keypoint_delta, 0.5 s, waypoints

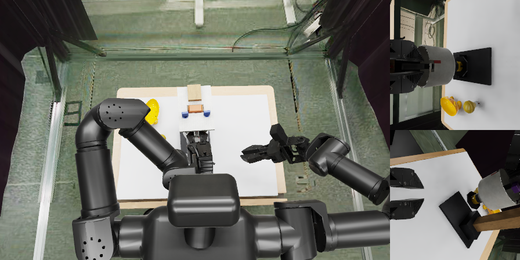R 214 1180 311, -74 67 5, 37 34 86, 20. L 13 1055 360, -5 69 72, -100 1 -7, 19. Camera 1334, 1 94 34, 100 -1 0

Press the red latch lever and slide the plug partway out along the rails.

R500500500498498496501501504 L498504497495501499504501499
